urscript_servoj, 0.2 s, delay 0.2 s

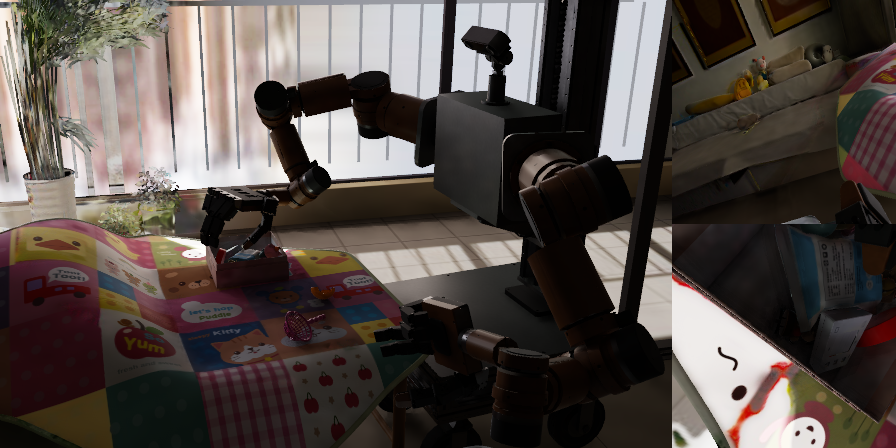R joints -17 54 -37 -99 -50 89 134, 557 -283 88, 23 29 -93, -97 10 -21, 81, tips -93 -67 155, -125 -152 155, -101 -172 153, -37 -90 42, -19 -109 34. L joints -68 -59 -157 89 -123 -121 -22, 429 512 100, 91 2 -40, 16 -94 31, 151, tips -95 46 167, -184 208 114, -159 232 111, -37 91 42, -19 109 34. Camera 942 1615 843, -32 -88 -34, -94 34 0
servoj([-0.2880, 0.9496, -0.6421, -1.7251, -0.8708, 1.5468, 2.3354]) # right
rq_move(117) # right
set_thumb([-0.093, -0.067, 0.155]) # right
set_index([-0.125, -0.152, 0.155]) # right
set_middle([-0.101, -0.172, 0.153]) # right
set_ring([-0.037, -0.090, 0.042]) # right
set_little([-0.019, -0.109, 0.034]) # right
servoj([-1.1784, -1.0262, -2.7404, 1.5528, -2.1381, -2.1170, -0.3797]) # left
rq_move(0) # left
set_thumb([-0.095, 0.046, 0.167]) # left
set_index([-0.184, 0.208, 0.114]) # left
set_middle([-0.159, 0.232, 0.111]) # left
set_ring([-0.037, 0.091, 0.042]) # left
set_little([-0.019, 0.109, 0.034]) # left

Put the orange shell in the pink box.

servoj([-0.1021, 0.8927, -0.6854, -1.8598, -0.7727, 1.5104, 2.3091]) # right
rq_move(172) # right
set_thumb([-0.094, -0.072, 0.151]) # right
set_index([-0.106, -0.128, 0.153]) # right
set_middle([-0.081, -0.146, 0.152]) # right
set_thumb([-0.094, 0.046, 0.167]) # left
set_middle([-0.159, 0.231, 0.111]) # left
